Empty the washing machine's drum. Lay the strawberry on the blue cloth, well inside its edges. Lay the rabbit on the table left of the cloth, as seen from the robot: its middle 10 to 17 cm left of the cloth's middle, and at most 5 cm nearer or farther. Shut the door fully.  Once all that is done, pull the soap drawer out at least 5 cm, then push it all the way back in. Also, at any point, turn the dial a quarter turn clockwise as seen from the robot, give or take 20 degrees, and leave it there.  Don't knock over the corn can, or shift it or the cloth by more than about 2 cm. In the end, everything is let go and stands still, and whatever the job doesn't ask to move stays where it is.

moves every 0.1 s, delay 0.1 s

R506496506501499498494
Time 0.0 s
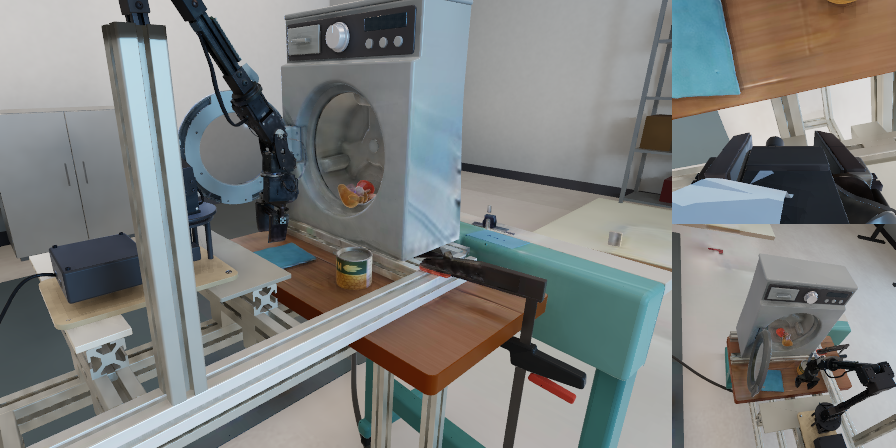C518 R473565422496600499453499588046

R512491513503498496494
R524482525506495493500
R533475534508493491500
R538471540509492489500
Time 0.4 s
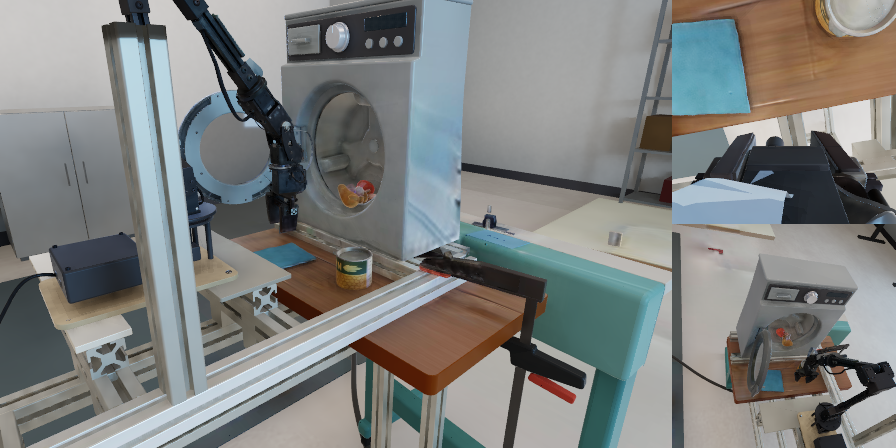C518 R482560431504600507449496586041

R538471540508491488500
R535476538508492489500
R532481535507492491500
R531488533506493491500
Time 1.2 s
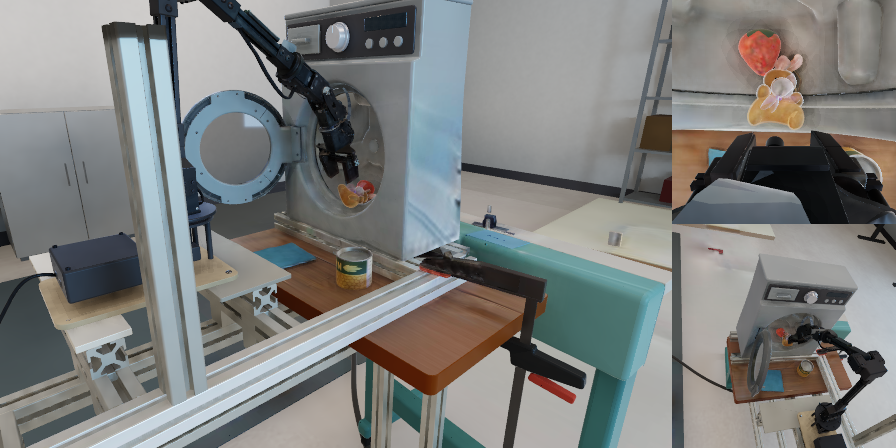C518 R508547459528591530431497572041

R515504517503497496500
R508502509502499498500
R504500504
R502500502
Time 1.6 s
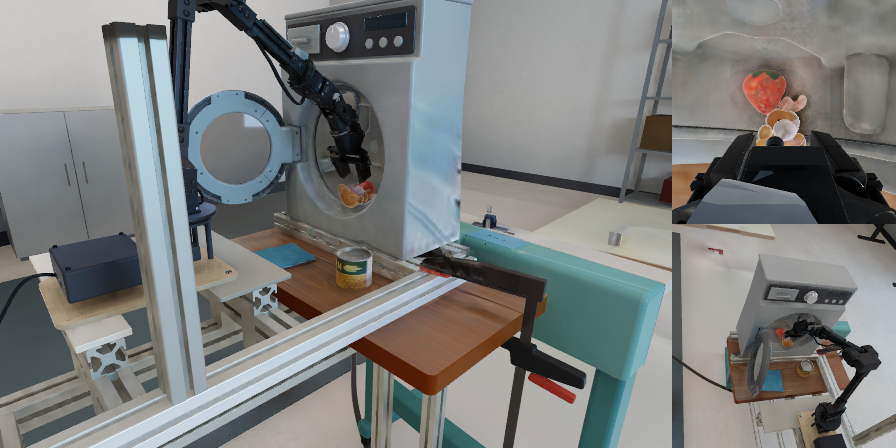C518 R511548463530589533429498570041

R501499501
hold
hold
hold
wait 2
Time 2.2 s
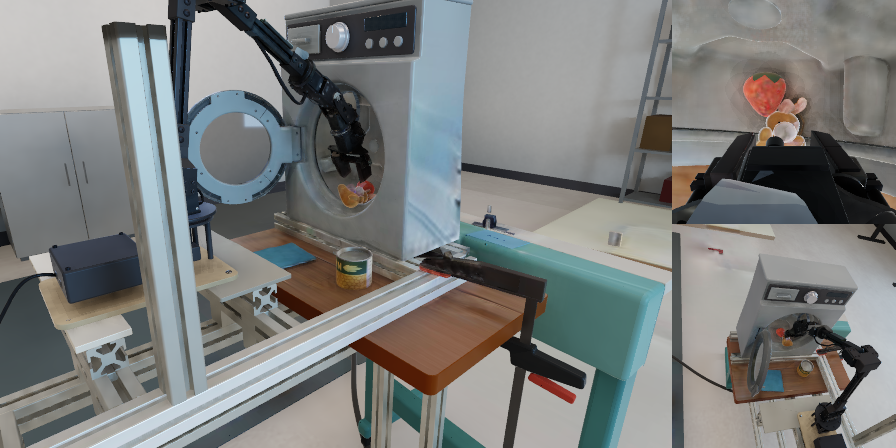C518 R512548463531589534429498570041

hold
R502508503
R503515506
R503517507
R503514507
R503513507
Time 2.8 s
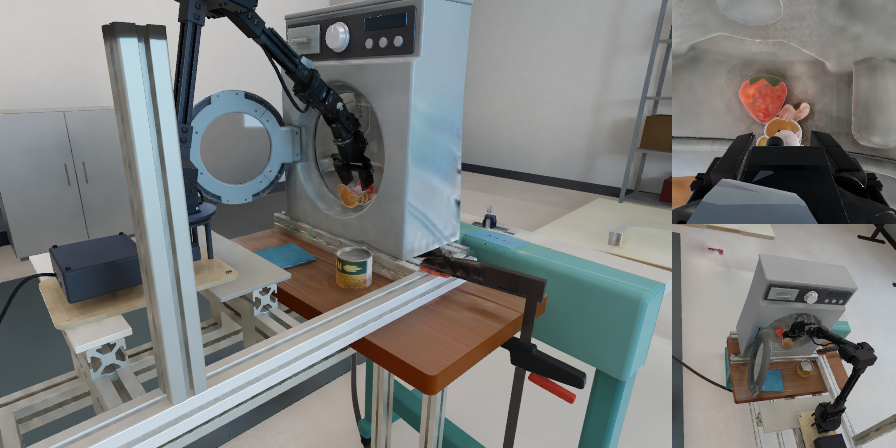C518 R513554465530589534429498570041

R503513506
R502512505
R503511504
R502506503501500500460
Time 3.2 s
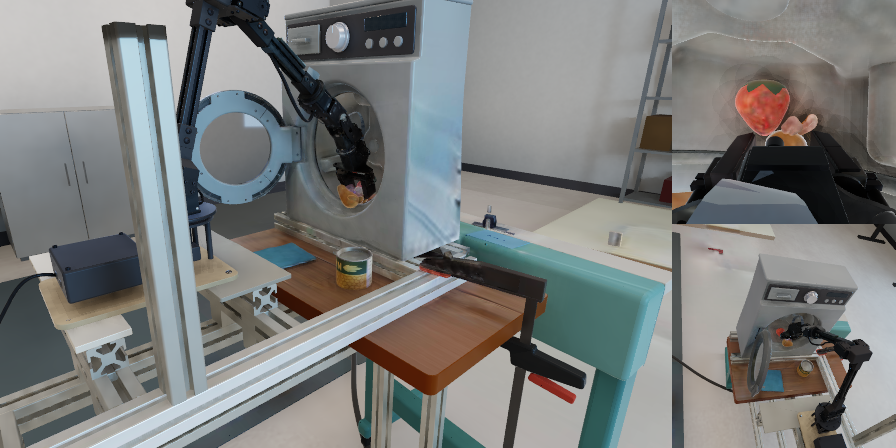C518 R515558467530589534428498570041

R500503502500500500460
R500501500500500501472
R499501500500500501474
R500501500500501500474
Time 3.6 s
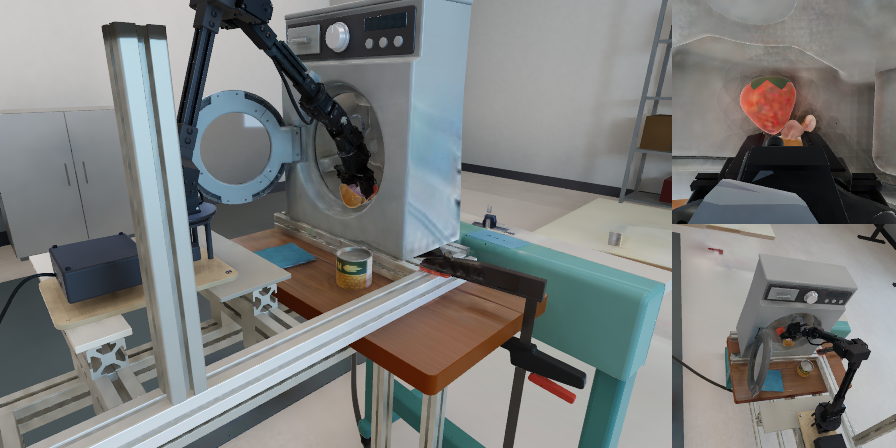C518 R515559468530589534428498569026

R500501499500501500475
R498492498
R497484496
R496481496
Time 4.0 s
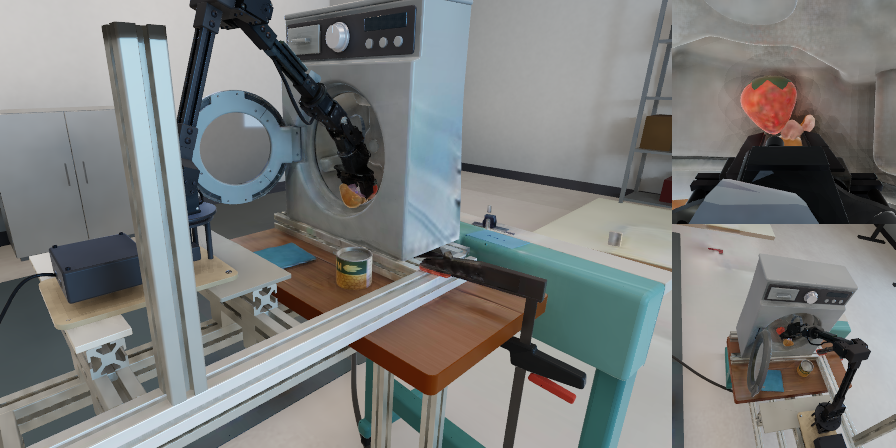C518 R514557467530589534428498569026

R496479496
R498486497
R499493498
R499497499
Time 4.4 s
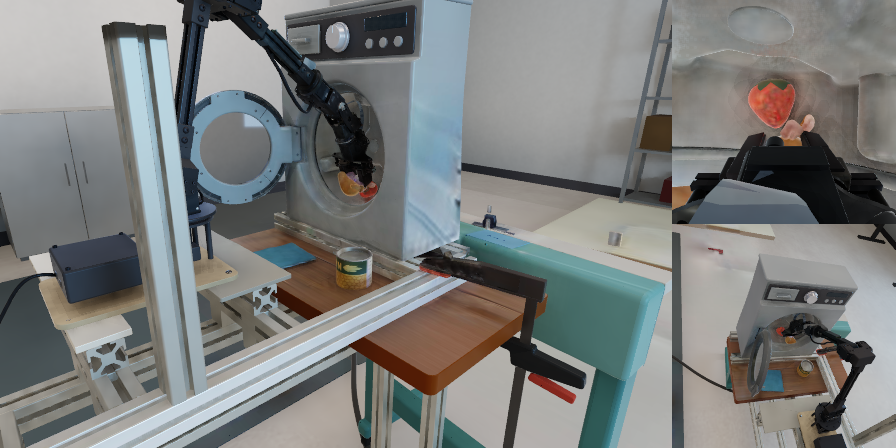C518 R514552467531589535428498569026

R498498499
R498498500
hold
hold
hold
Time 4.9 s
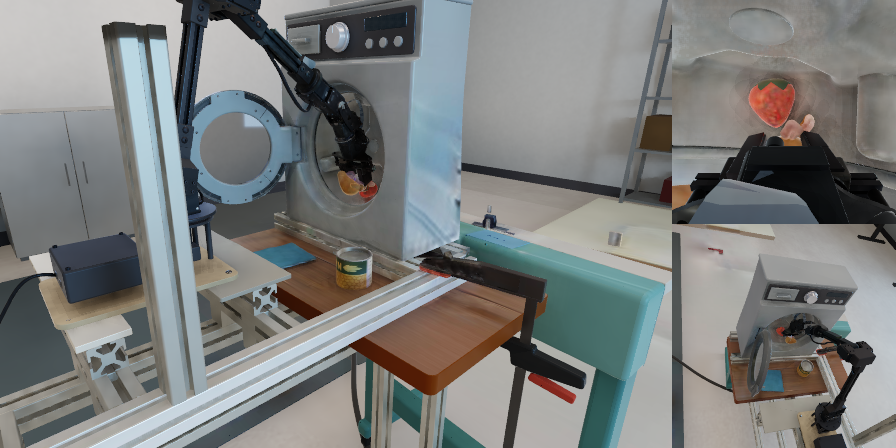C518 R514552467531589535428498569025

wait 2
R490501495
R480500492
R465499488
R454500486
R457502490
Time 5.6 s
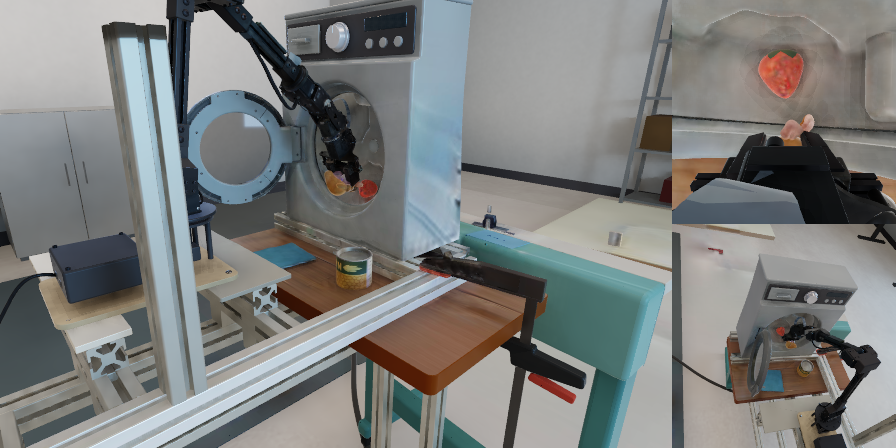C518 R503551461531589534430498571025

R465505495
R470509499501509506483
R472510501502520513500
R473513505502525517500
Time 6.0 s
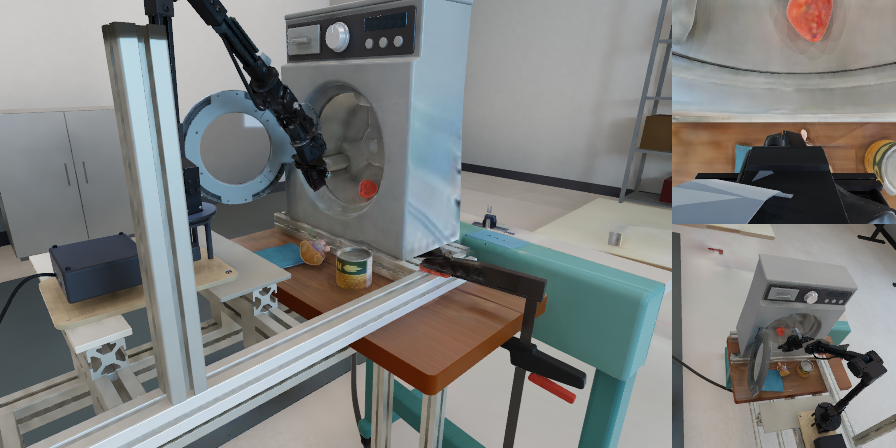C518 R491553461529590532441490580000

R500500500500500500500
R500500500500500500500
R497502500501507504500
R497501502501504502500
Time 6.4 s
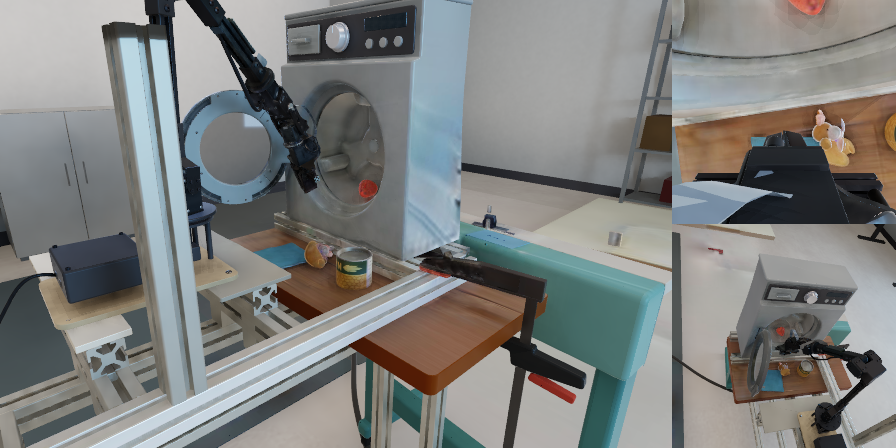C518 R489554461526591531450485586000

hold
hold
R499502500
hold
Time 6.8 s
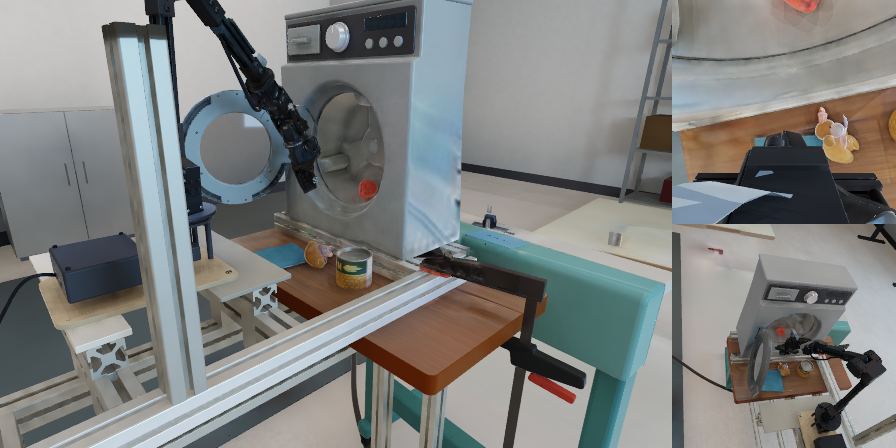C518 R489554461526592531451485586000

R501507497499494501540
R504514493498489502540
R507520489497486502536
R511523485497486502516
R511523484497487502505
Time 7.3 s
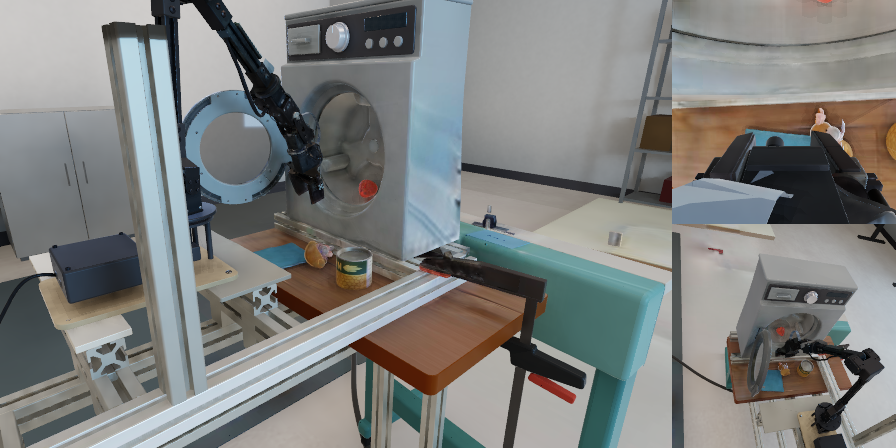C518 R489560458518593532434487574045

R511523484497487502500
R510523485497486502500
R511524485497487502500
R510521486497489502500
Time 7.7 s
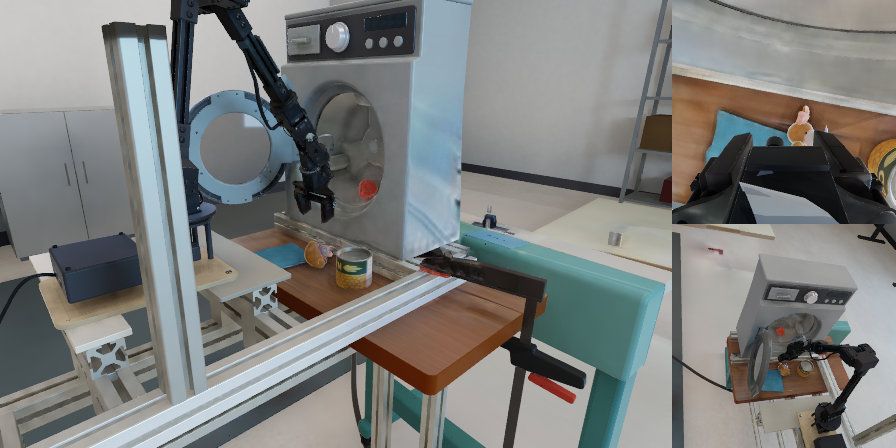C518 R492568453508595531419488558045

R509518488497491501500
R506510493499496501500
R503505497
R502502498
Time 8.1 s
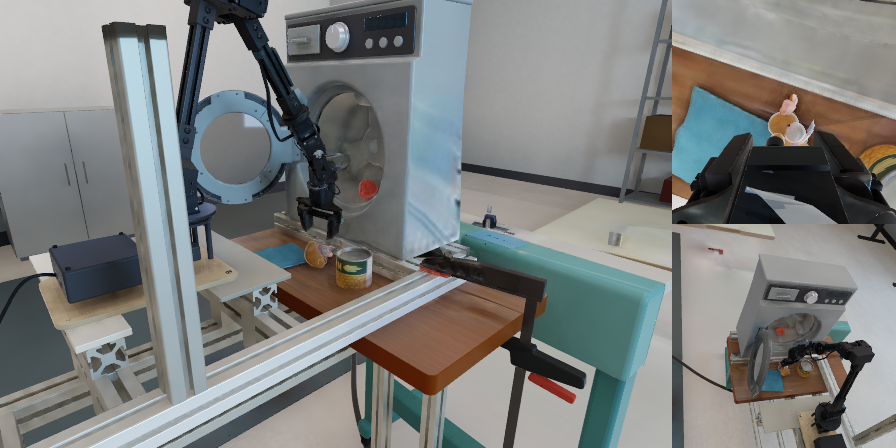C518 R493573450504596529415488551045

R501501499
R502501499
R501502498
hold
hold
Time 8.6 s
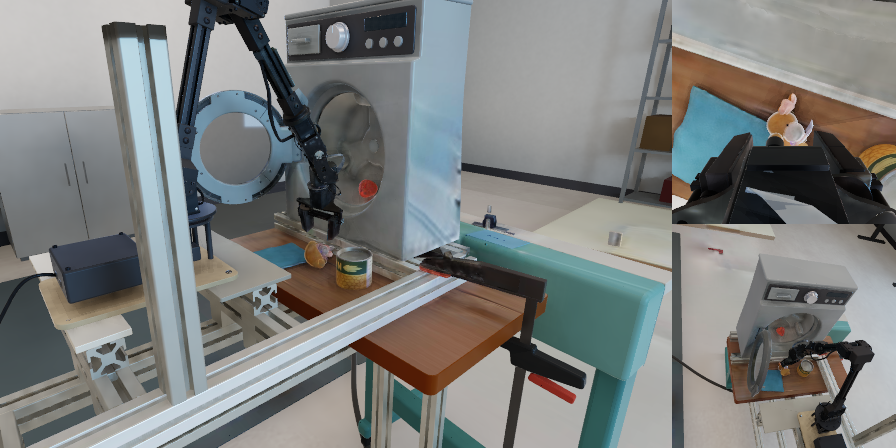C518 R493573450503596528415488552045

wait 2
R500509503
R498518506
R496521505
R497517505
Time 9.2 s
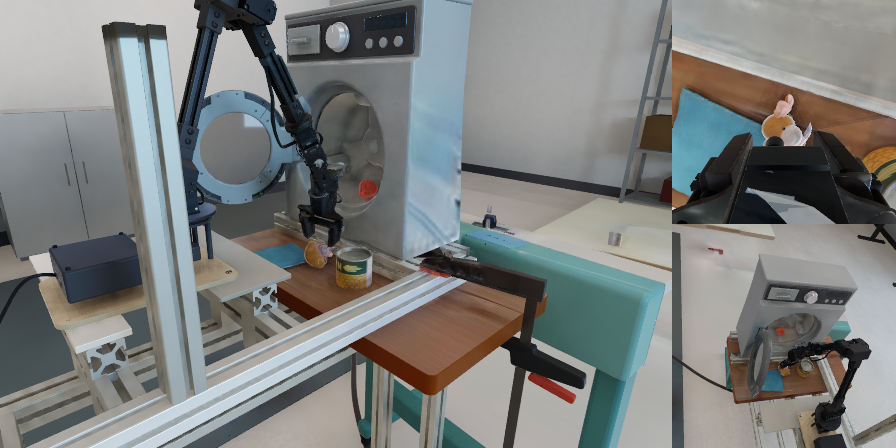C518 R493579450503596528416488553045

R498515507
R500514507
R500513506
R500511506
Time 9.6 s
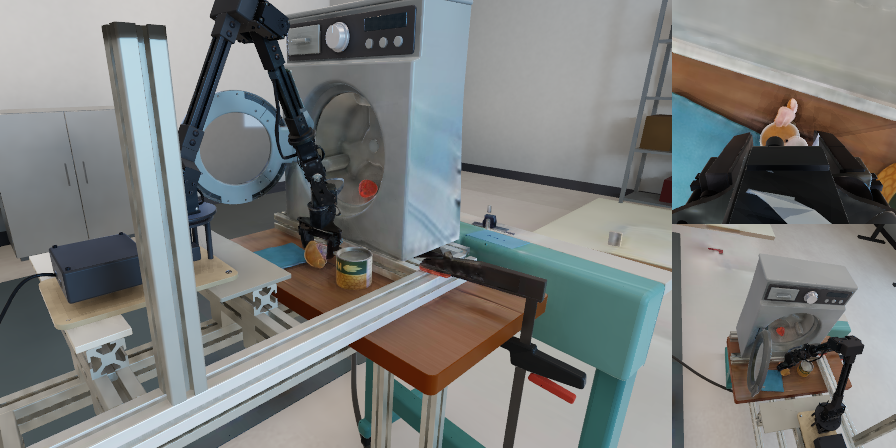C518 R493585451503596528416487553045

R499506504500499499460
R499502504500499499460
R500501502500499499467
R501500501500499499472
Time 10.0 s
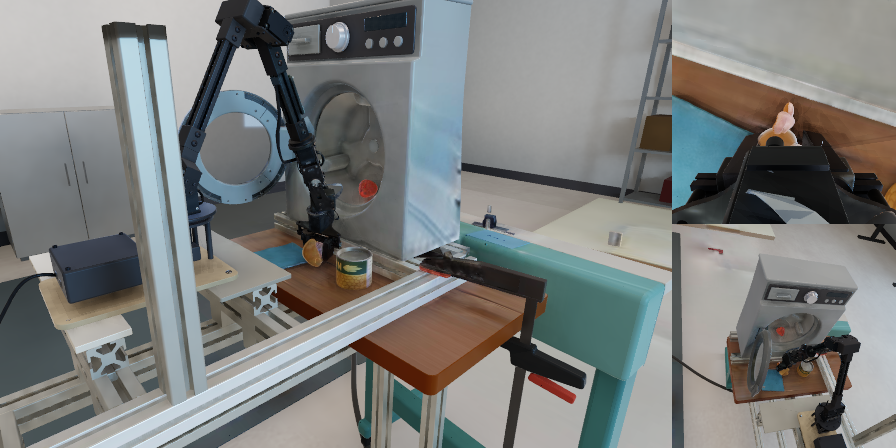C518 R492586452503596528416487552028

R501501500500499499473
R501500501500500499473
hold
R500492499
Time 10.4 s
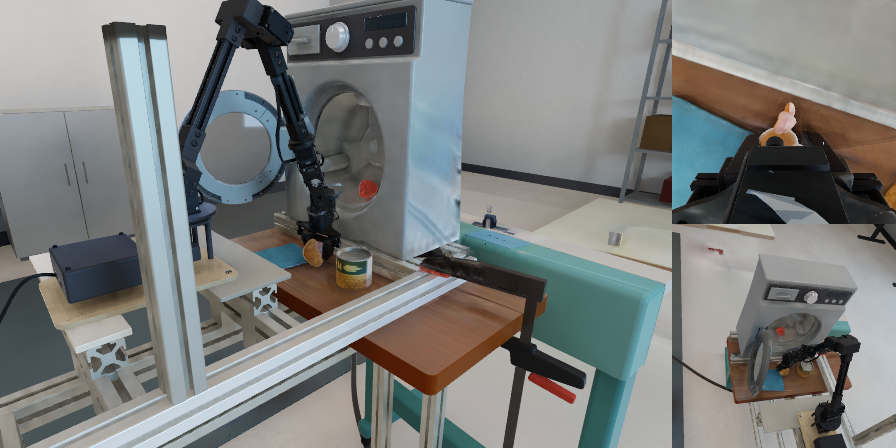C518 R492586452503596528415488552028

R500483498
R499479498
R499477498
R499485498
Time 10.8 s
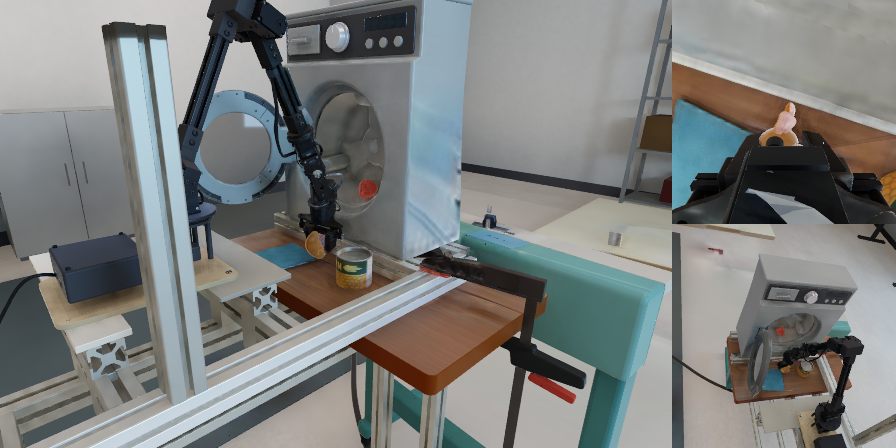C518 R494580453506596529415490552028

R499493498
R498498498
R498497498
R499497498
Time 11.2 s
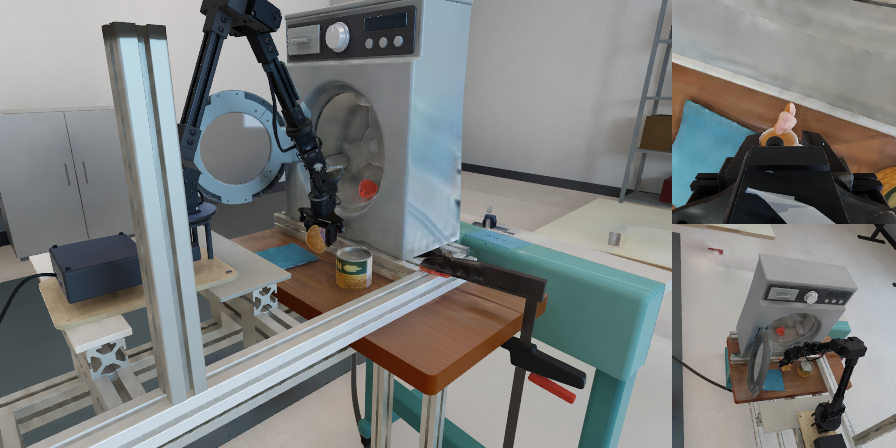C518 R494579453506595529415490551028

R498497499
R498498498
R498499499
hold
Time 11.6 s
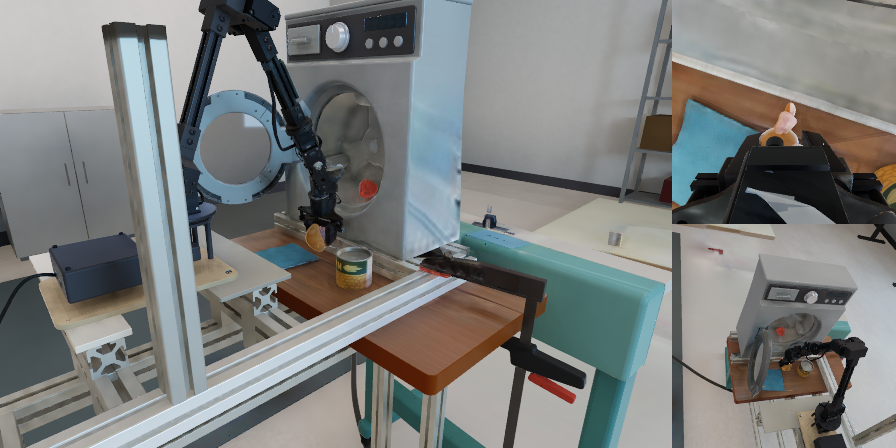C518 R494578453505595529415489552028

hold
hold
R495500503499509504490
R490500505499518507490
R485500510499525510490
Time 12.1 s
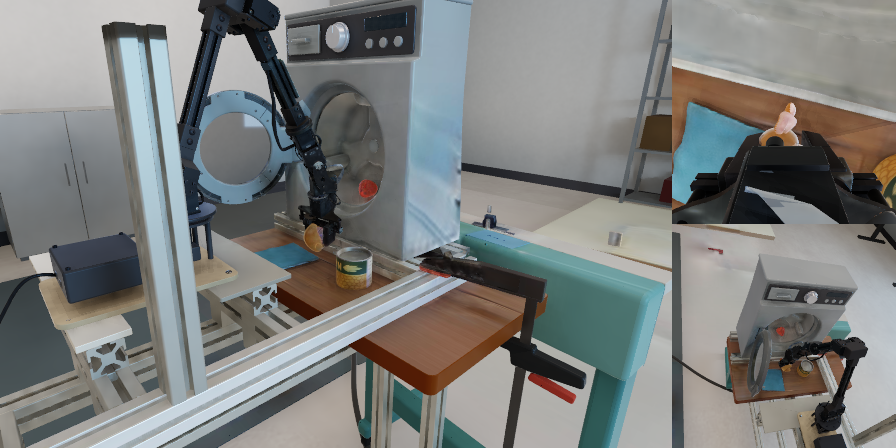C518 R493578453504596528425485565028

R481499513499530512490
R480499514498531512490
R480499514498531513490
R479499514499531513490
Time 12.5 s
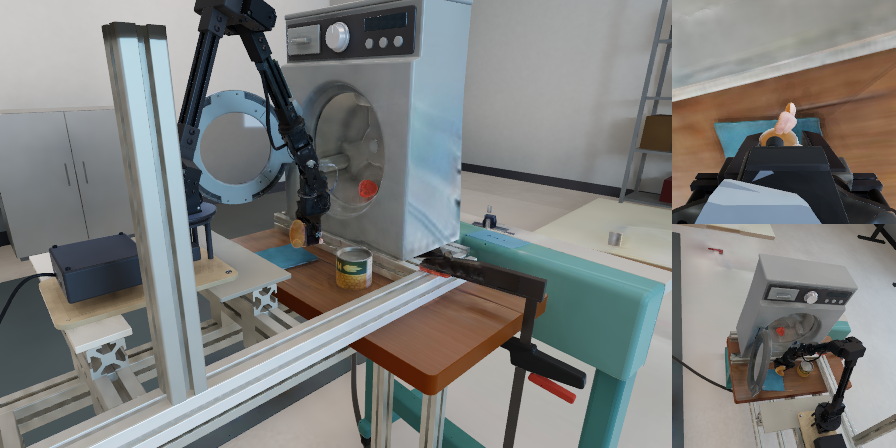C518 R485579455497597523467477592027

R480499514499532513490
R479499515499532513490
R479499515499532513490
R479499515499532513490
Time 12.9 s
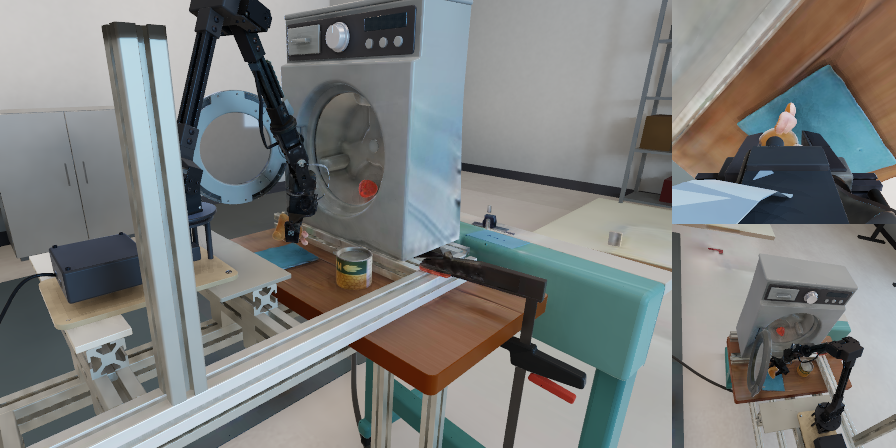C518 R477578459491596525520477595027

R480500514499532513490
R479500514498533513490
R478501514498533513490
R479503515499532512490
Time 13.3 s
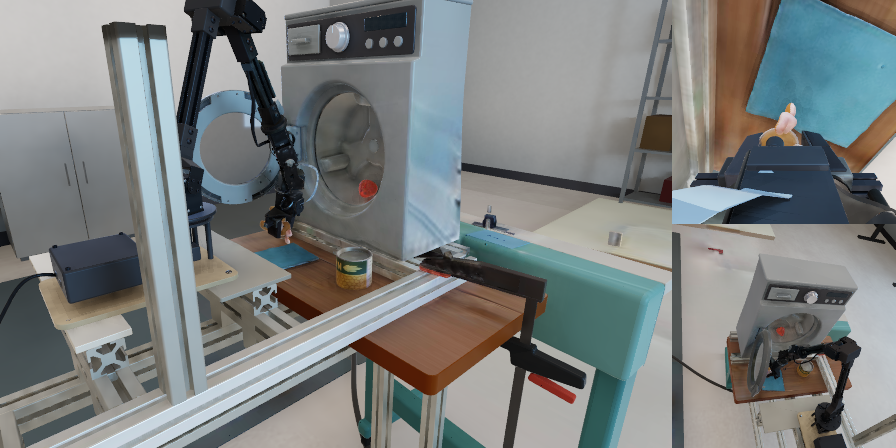C518 R469578464485595529567488573027

R479505514499532512490
R482507512499524508490
R484508509498515505490
R484513508499507502490
